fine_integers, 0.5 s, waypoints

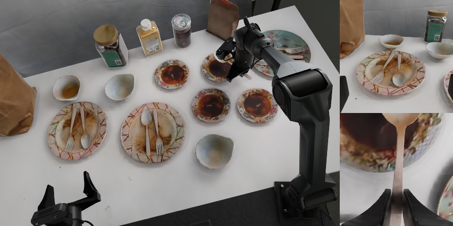R 455 -298 46, 8 -11 -99, 53 -84 14, 12. L 182 312 177, 98 7 -19, 8 -100 4, 100. Camera -19 -13 838, 44 1 -90, -23 -97 -12
45518,-29828,4628,28938,8343,683,1177,18228,31176,17747,-24041,-1314,-19837,9980

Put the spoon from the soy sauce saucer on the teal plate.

52406,-48562,6832,24403,14612,2681,0,18229,31176,17753,-24040,-1316,-19840,9980
